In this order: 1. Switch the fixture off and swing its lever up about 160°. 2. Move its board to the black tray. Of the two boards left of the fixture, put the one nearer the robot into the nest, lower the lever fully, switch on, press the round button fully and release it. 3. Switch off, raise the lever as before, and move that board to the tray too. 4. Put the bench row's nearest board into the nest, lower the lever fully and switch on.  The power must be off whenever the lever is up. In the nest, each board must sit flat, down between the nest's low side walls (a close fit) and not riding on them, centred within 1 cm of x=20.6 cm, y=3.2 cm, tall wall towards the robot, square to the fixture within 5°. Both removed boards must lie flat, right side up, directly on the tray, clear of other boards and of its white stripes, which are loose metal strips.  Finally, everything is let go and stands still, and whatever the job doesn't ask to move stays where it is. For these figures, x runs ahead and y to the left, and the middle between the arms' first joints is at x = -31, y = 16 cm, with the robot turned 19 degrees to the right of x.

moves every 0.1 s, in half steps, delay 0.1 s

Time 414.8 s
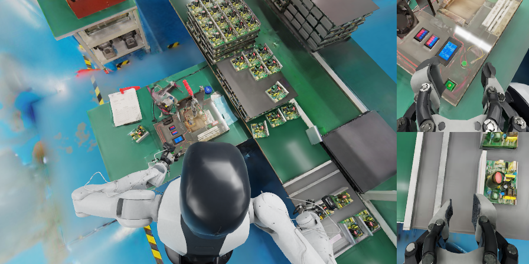C572 R681781232564566541554500416031e613673174 L468782311539551577589500455059e382707235

R478494571498476502500
R486494547498484500500
R484494546498484500500
R480496558496480503500
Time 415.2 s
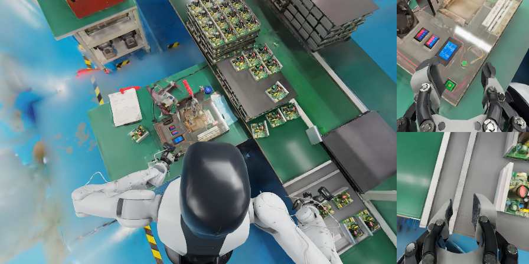C572 R677780244557566548565500424031e616671177 L468782311539551577589500455059e382707235

R477494575498476502500
R486494547498484500500
R486496545498484500500
R480496556498480500500
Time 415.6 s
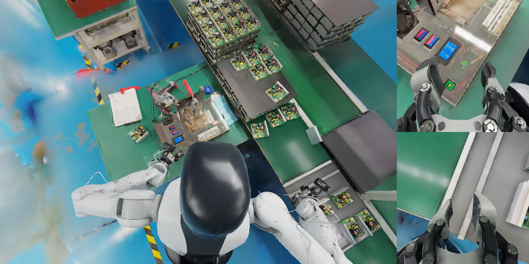C572 R673779255550568554574499433031e620671181 L468782311539551577589500455059e382707235

R475494574498476502500
R484496548498484502500
R484496546498484500500
R477500555498480500500
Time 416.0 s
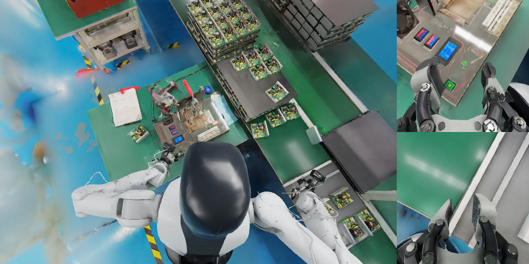C572 R670778267541569560582500443031e624671185 L468782311539551577589500455059e382707235

R472498572498476500500
R483498544498486500500
R483498544498486500500
R475502553496482501500
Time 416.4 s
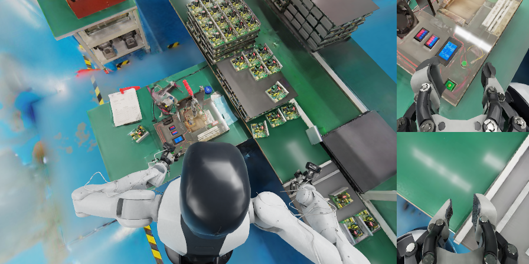C572 R665778278533570564589499455031e628673191 L468782311539551577589500455059e382707235

R468500571498478500500
R481500544500486500500
R481500542498486500500
R475502553496484501500
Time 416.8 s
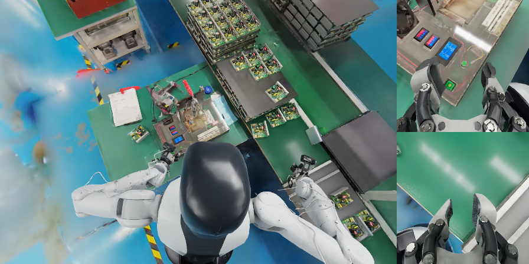C572 R660778288525571566594499465031e632674195 L468782311539551577589500455059e382707235

R466502569498480500500
R478502545500488500500
R478502545500488500500
R471504554498484500500
